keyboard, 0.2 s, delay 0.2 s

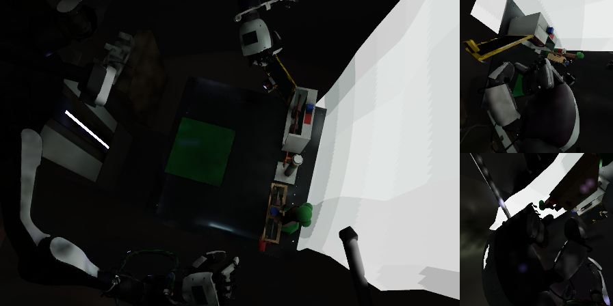R -7 978 -21, 55 35 75, -72 65 23, 27, tips 19 98 73, 20 47 77, 16 74 8, 35 72 0, 51 73 -14. L 114 959 566, 13 99 1, 11 0 -99, 1, tips 32 -82 64, 30 -52 65, 21 -72 11, 36 -69 -3, 50 -67 -14. Camera 1162, 0 97 26, 100 0 0

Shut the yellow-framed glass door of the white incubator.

R> z6 L> d19 f4 w19 q5 j2 x1
